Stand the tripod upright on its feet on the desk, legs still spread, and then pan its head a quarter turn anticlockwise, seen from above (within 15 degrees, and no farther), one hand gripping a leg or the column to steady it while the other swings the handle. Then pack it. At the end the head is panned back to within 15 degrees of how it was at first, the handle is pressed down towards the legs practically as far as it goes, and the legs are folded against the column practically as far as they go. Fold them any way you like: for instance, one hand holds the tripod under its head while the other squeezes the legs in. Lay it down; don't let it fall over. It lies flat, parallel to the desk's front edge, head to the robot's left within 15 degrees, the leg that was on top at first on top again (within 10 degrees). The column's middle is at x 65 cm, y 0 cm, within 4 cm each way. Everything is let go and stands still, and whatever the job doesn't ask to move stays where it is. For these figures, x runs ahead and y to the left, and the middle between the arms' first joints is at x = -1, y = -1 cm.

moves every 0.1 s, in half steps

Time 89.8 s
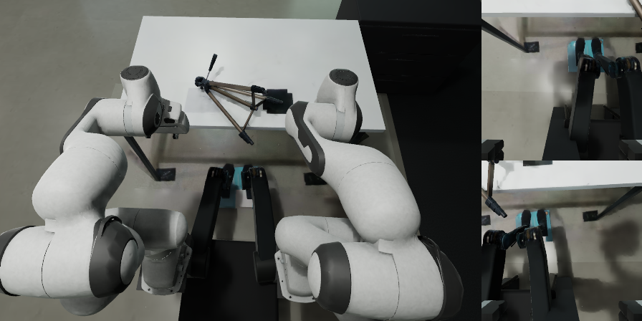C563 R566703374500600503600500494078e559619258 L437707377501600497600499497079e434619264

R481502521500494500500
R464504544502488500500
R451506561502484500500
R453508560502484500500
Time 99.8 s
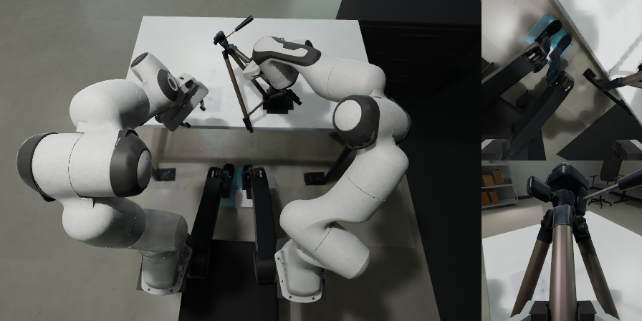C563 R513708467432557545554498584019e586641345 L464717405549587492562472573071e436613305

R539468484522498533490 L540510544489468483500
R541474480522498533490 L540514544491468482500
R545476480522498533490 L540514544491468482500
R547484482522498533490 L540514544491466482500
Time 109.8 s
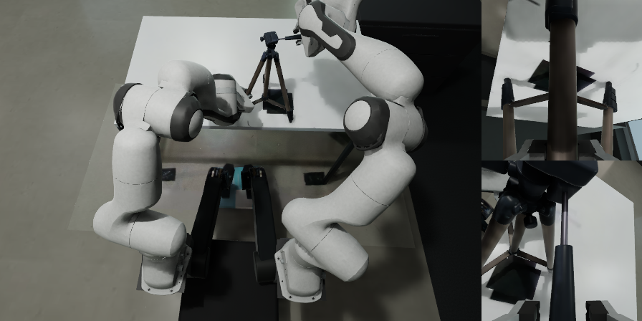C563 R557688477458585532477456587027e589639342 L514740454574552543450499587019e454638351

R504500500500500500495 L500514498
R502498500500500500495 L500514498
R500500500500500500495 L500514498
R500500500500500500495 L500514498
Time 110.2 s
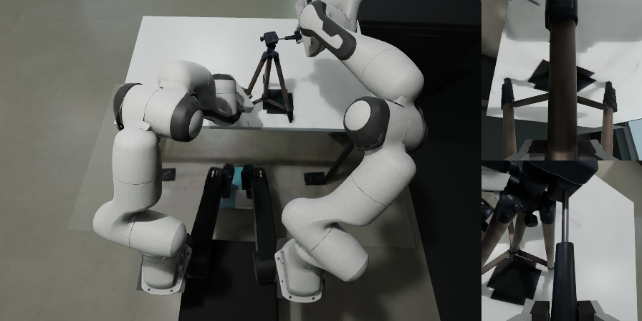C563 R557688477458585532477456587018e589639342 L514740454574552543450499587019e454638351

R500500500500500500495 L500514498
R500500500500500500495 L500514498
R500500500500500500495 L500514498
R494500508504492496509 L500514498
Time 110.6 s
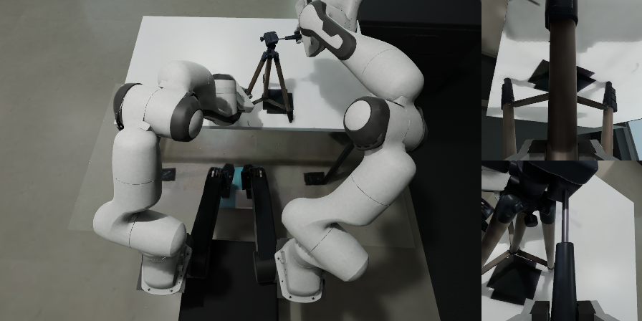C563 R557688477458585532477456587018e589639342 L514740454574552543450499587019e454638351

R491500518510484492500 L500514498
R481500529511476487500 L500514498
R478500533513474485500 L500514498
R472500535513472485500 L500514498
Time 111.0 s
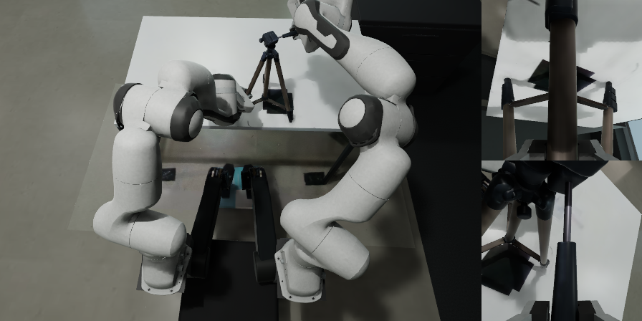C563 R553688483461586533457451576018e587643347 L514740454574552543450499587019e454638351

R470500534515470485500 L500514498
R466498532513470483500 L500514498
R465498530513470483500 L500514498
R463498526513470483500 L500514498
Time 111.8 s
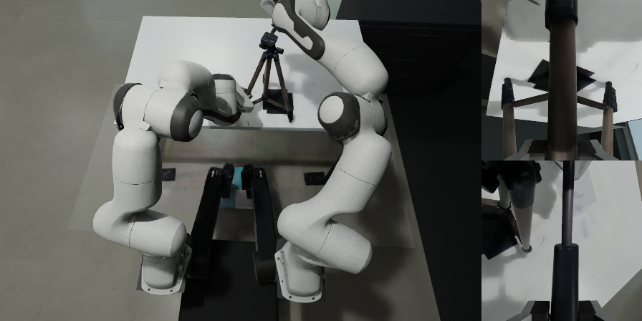C563 R539688492466588534420454540018e578652357 L514740454574552543450499587019e454638351

R460498510511470483500 L500514496
R462498506511470483500 L500514496
R462498504513470485500 L500514496
R466498500511470485500 L502514496
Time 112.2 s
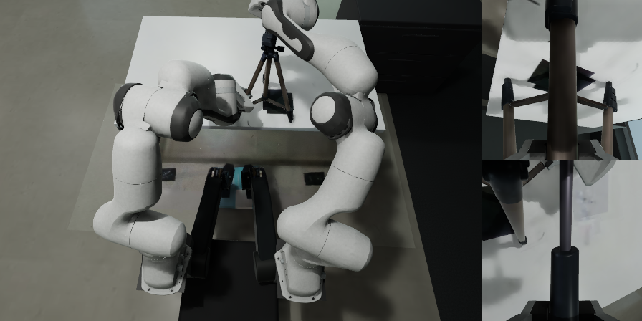C563 R529688493470589534408464513018e573654359 L514740454574552543450499587019e454638351

R466498498511470485500 L502514496
R478498499508482492500 L500514496
R482498499506486494500 L500514496
R484498497508482492500 L502514496
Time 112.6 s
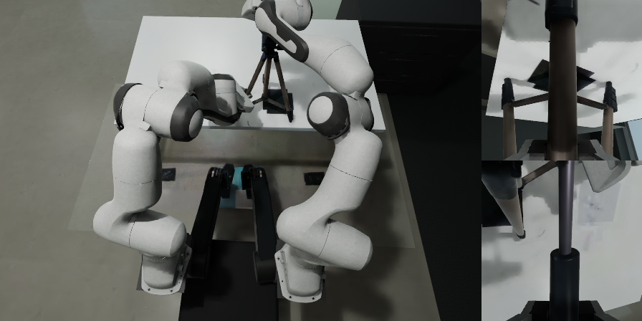C563 R525688492471590534405470499018e571654360 L514740454574552543450499587019e454638351

R478500495507480490500 L502514496
R486498499506490494500 L502514496
R492498498504492496500 L502514496
R490498497504490496500 L502514496
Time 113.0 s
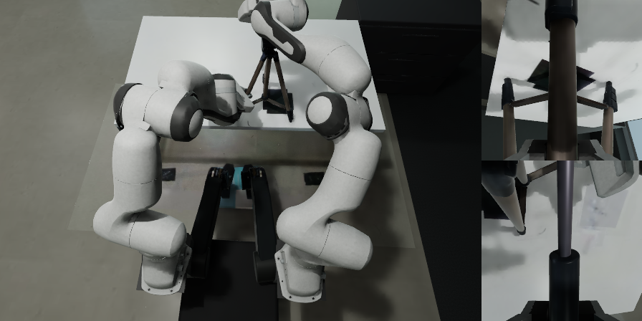C563 R521688491473590534404476486018e570654360 L514740454574552543450500587019e454638351

R486498495506486494500 L502514496
R486498495506488494500 L502514496
R488498495506488494500 L502514496
R492498496504492496500 L502514496
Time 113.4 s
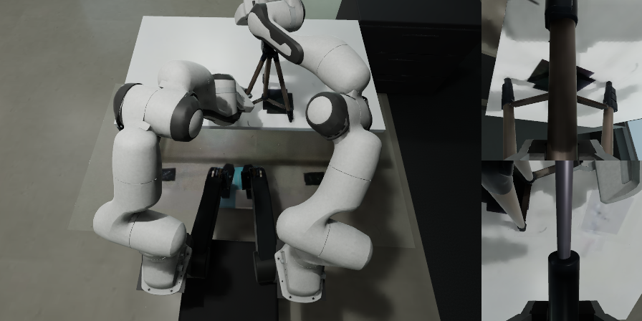C563 R519688490474590534405481477018e570653359 L513740454574552543450500587019e454638351

L502514496
L502514496
L502514496
L502514496
L502514496
L502514496
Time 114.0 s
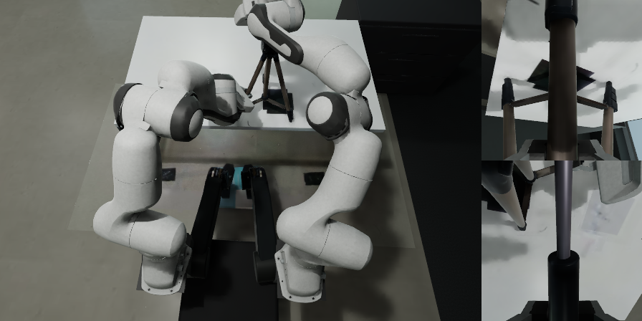C563 R518688490474590535405481476018e570653359 L514740454574552543450500587019e454638351

L502514496
L502514496
L502514496
L502514496
L502514496
L502514496
L502514496
R508500504496508506506 L502514496
R516500507493516510500 L502514496
R527500511489522513500 L502514496
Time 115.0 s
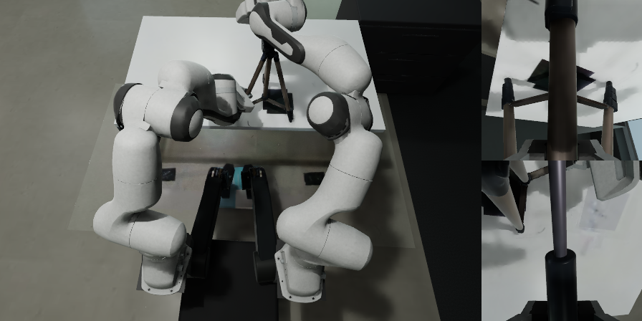C563 R520688491472590534404476485018e571653359 L514740454574552543450499587019e454638351

R531500512487526515500 L500514496
R535502510487528515500 L500514496
R536502508487528515500 L500514496
R538502506485528515500 L500514496
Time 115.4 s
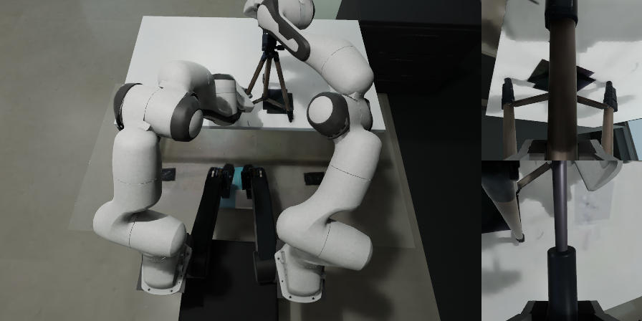C563 R527687493469590532407465508018e572655360 L514740454574552543450499587019e454638351

R540502504483528517500 L500514496
R540504500483528515500 L500514496
R542504498485528515500 L500514496
R542506494483528515500 L500514496
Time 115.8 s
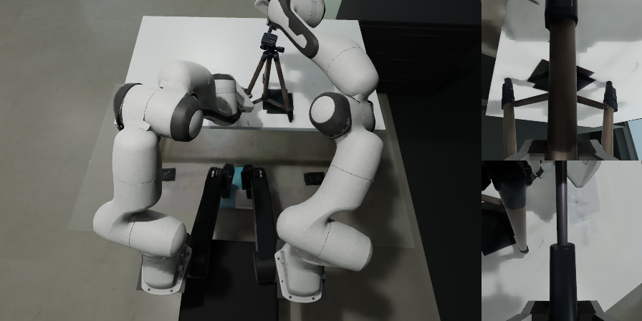C563 R535687493465589529416457532018e574656360 L514740454574552543450499587019e454638351

R542506492483528515500 L500514496
R541506488483528513500 L500514496
R541504486483528513500 L500514496
R541504482483528513500 L500514496
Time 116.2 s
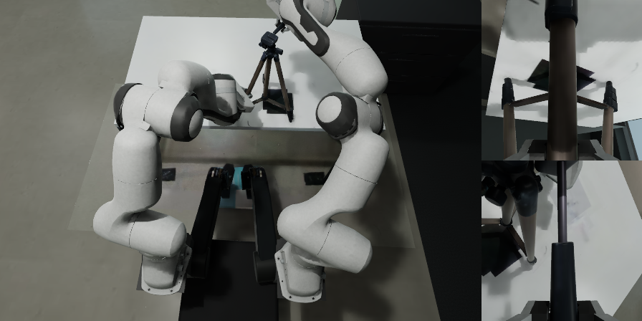C563 R543688491461589526430454555018e578655359 L514740454574552543450499587019e454638351

R539506480483528513500 L500514496
R537508476481528513500 L500514496
R535508474481528513500 L500514496
R533508470481528511500 L500514496
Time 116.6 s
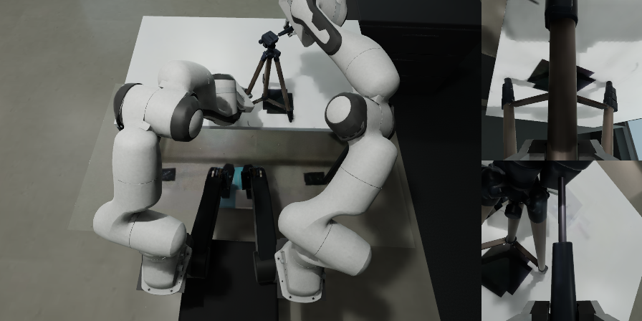C563 R550688486458588522449456574018e583651355 L514740454574552543450499587019e454638351

R533508470481528511500 L500514496
R528510469481528511500 L500514496
R524512467481526511500 L500514496
R522510467480528509500 L500514496
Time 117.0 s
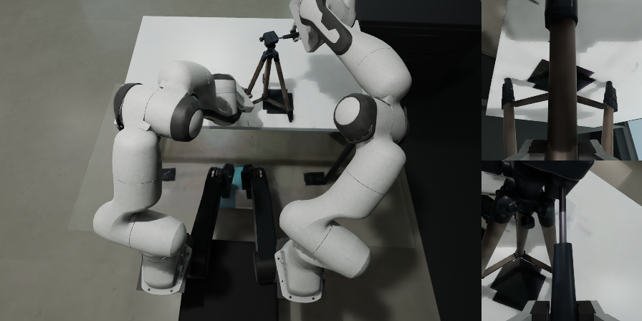C563 R555689481455587520467463587018e587647351 L514740454574552543450499587019e454638351

R520510465479528511500 L500514496
R505532474479518517500 L500514496
R491552484479510525500 L500514496
R473568489478502531500 L500514496
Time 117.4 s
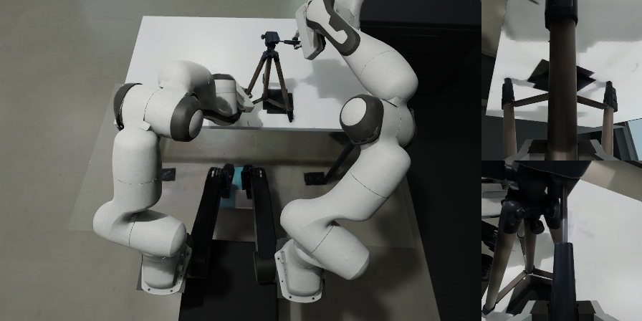C563 R555696476445582514486475596018e591647349 L514740454574552543450499587019e454638351

R467564490480500531500 L500514496
R459552488480498531500 L500514496
R457546488479498529500 L500514496
R470530492487496519500 L500514496
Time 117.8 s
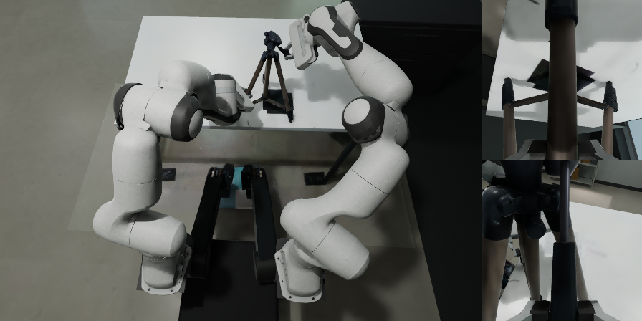C563 R547707474428570503490486599018e594656353 L514740454574552543450499587019e454638351

R472520491491496514500 L500514496
R474516491491496514500 L500514496
R465520490489494519500 L500514496
R472516491491494512500 L500514496
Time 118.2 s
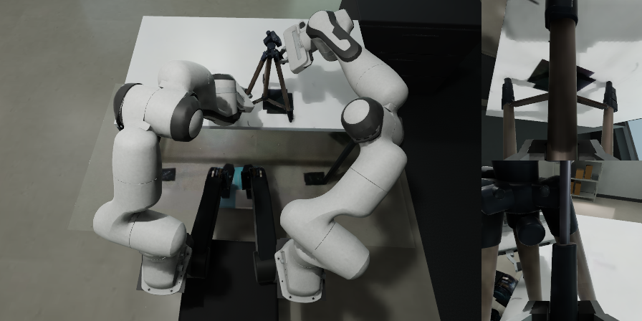C563 R542710473422562497489491599018e594661356 L514740454574552543450499587019e454638351

R480508493494496508500e490506508 L500514496
R482506493494498508500e492504506 L500514496
R482506493496496508500 L500514496
R484506493496496506500 L500514496
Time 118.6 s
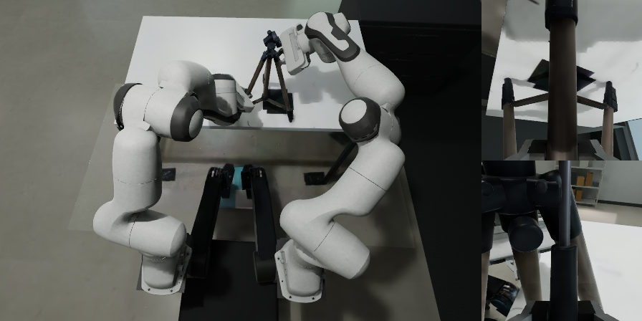C563 R539712472419558495489493599018e594662357 L514740454574552543450499587019e454638351

R484504493496496508500 L500514496
R484504493494496506500 L500514496
R486504495496496506500 L500514496
R492502494 L500514496
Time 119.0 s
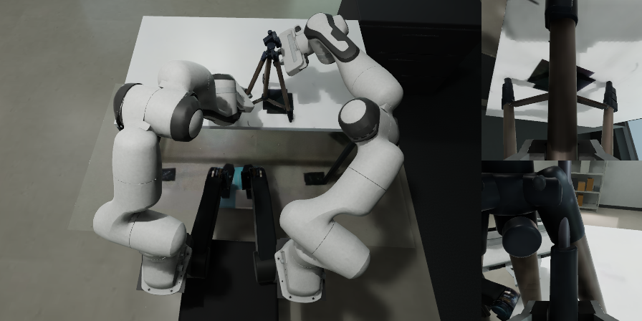C563 R537712472417555493488494599018e594664357 L514740454574552543450499587019e454638351

R492502494 L500514496
R492502494 L500514496
R492502494 L500514496
R492502494 L500514496
R492502494 L500514496
R492502494 L500514496
R492502494 L500514496
R492502494 L500514496
R492502494 L500514496
R492502494 L502514496
R492502494 L500514496
R492502494 L500514496
R492502494498498502514 L500514496
R492502494498498502509 L502514496
R494502496498498502506 L502514496
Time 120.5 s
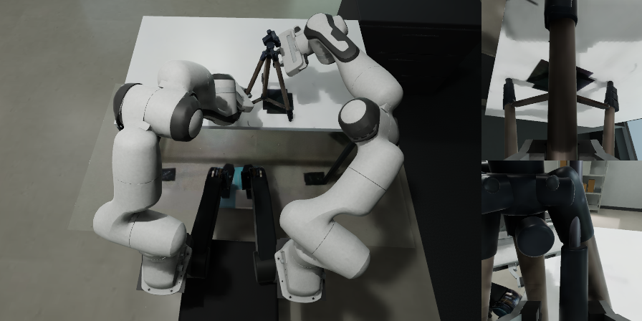C563 R537712471417555492488495599028e594664357 L513740454574552543450500586019e454638351

L504514494
L504514494
R496502498 L504514494
R496502498 L504514494
R496502498 L504514494
R514490499 L504514494
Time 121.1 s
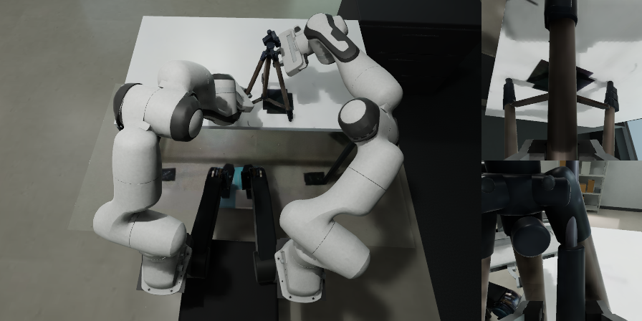C563 R537712471416554492488495599026e594663357 L513740454574552543450499586019e454638351

R530480500 L504514494
R554474493500508502500 L504514494
R567480485500518504500 L502514494
R552506465500528508508 L502514494
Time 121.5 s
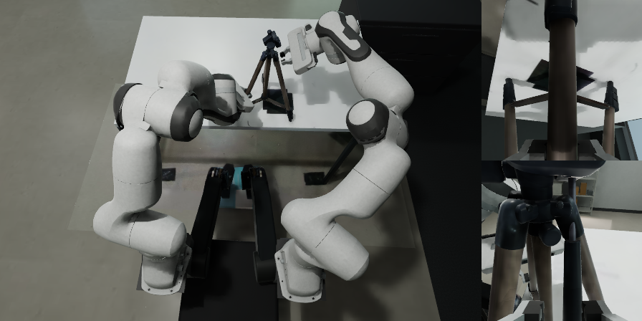C563 R546708470415552499496495600027e599660352 L513740454574552543450499587019e454638351

R530524456500532510508 L502514494
R518534453502534510510 L502514494
R522528453502534510505 L502514494
R528524455500536510508 L502514494
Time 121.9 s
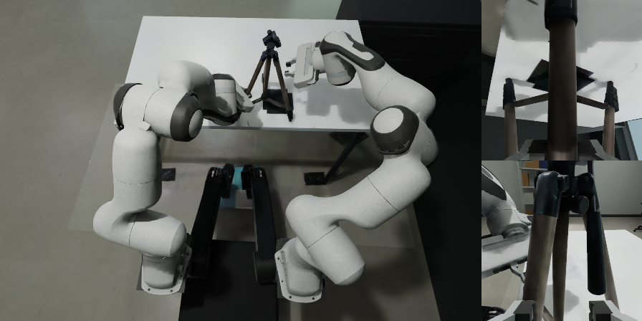C563 R550714461413545520521496598037e608651339 L513740454574552543450499587019e454638351

R526528455500534510506 L502514494
R520530457502534508508 L502514494
R520528459500534510505 L502514494
R501532474500530508500 L502514494
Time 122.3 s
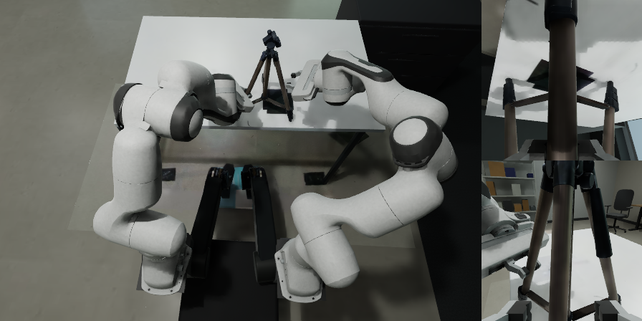C563 R553720453417539540543499590044e615649330 L513740454574552543450499587019e454638351

R486534493502522508500 L502514494
R480528505502516504500 L502514494
R487516511502508502495 L502514494
R493506510500502500495 L502514494
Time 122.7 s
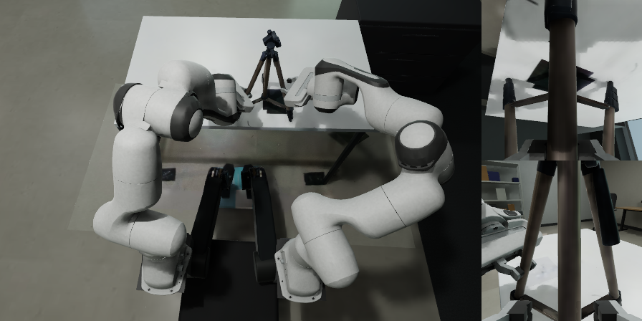C563 R549725452420536548551499586043e618654330 L513740454574552543450499587019e454638351

R491506514 L502514494
R493510514500502500505 L502514494
R497510512 L502514494
R499508510 L502514494
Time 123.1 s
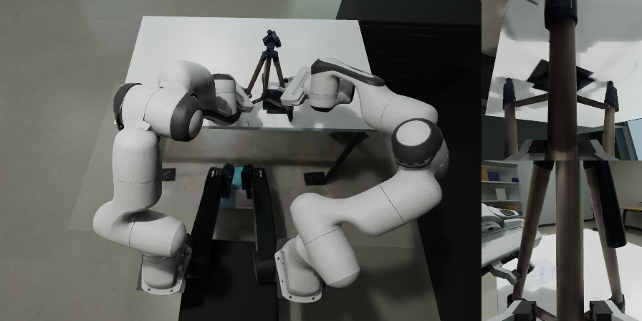C563 R546726454420536548551499586037e617656333 L513740454574552543450499587019e454638351

R497508510 L502514494
R495508512 L502514494
R498508508500502498462 L502514494
R506504506500502498462 L502514494
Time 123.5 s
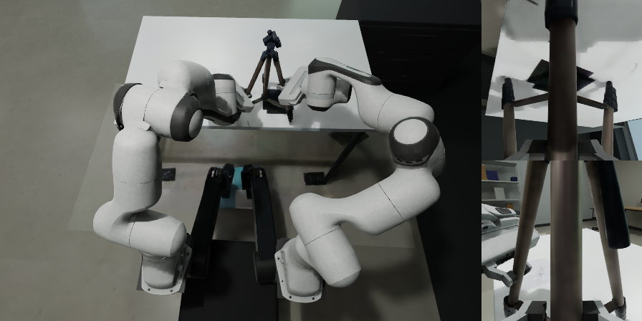C563 R545726456421537549552499585021e617657335 L513740454574552543450499587019e454638351

R506502500500500500477 L504514494
R504502498500498500481 L502514494
R504502498500498500481 L502514494
R504502500500500500481 L502514494
